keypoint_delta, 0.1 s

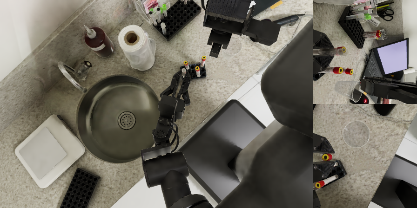R 100 731 287, -1 100 0, -34 0 -94, 15. L -4 781 223, 29 34 90, 95 -1 -30, 11. Camera 873, -13 98 15, 99 13 0

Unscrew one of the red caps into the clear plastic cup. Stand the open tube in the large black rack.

R526507514499501484504500513 L500500500489500504511499497
